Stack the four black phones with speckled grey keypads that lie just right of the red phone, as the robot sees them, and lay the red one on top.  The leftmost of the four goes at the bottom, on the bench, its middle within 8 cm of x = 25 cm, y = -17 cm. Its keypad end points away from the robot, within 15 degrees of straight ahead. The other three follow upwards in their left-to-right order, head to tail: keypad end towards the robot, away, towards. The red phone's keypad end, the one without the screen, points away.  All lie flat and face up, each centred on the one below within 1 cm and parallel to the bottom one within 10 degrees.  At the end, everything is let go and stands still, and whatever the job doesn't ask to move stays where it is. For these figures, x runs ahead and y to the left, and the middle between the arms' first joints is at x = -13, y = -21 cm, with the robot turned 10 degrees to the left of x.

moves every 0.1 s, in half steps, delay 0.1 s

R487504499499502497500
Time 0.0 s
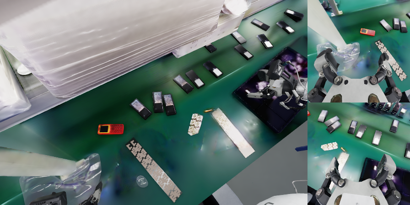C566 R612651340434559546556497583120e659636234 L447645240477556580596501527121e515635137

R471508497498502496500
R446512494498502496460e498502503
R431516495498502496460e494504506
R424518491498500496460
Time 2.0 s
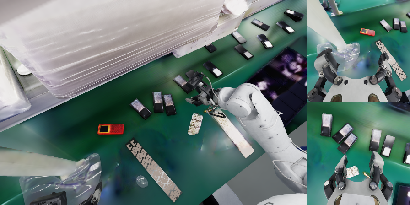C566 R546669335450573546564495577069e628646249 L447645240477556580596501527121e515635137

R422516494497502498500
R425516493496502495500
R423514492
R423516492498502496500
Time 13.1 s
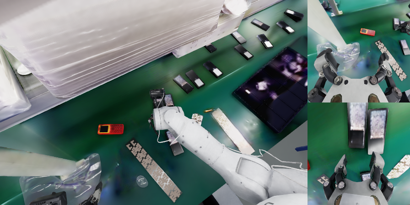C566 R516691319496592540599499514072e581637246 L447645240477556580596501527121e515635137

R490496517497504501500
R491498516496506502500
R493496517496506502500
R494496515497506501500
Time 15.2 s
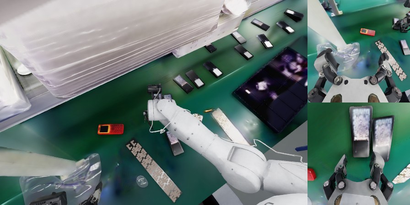C566 R513695324497593537600500508072e575632252 L447645240477556580596501527121e515635137

R500508500
R498508499
R497510498
R498506499
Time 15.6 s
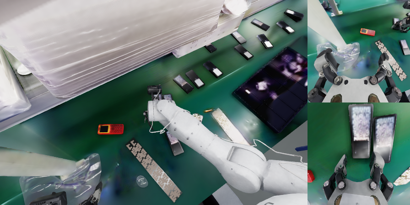C566 R513697324497593537600500508072e575631252 L447645240477556580596501527121e515635137

R493502500499502502500
R489502503499504502500
R490502501e496492514
R490500501500504500500
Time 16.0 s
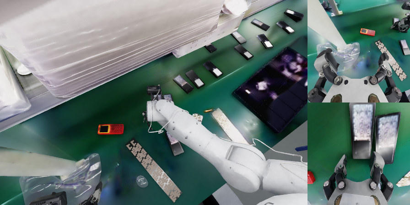C566 R511698323497593536600501506072e574630253 L447645240477556580596501527121e515635137

R493498505501506498500
R489498503500506500500
R490498501
R491498499500504500500
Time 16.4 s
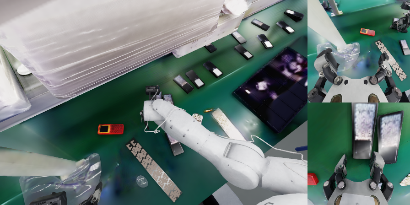C566 R509698324498593537600500503072e572628255 L447645240477556580596501527121e515635137

R488498500500506500500
R484498500500506500500
R490498501
hold
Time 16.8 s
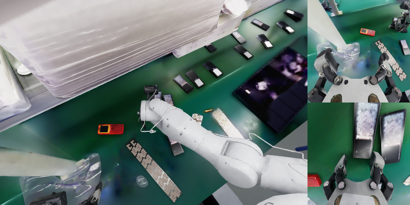C566 R507698324500593537600500500072e570625256 L447645240477556580596501527121e515635137

hold
hold
R505496512504506500500
R506496525512512500500
R505498531509510501500
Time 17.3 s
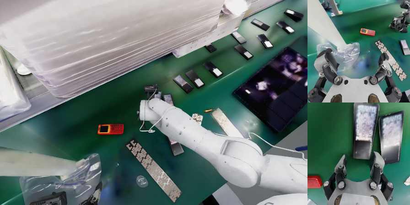C566 R508698327502591541600500495072e569624257 L447645240477556580596501527121e515635137

R503500527
R504496528503504499500
R506496522
R504500516
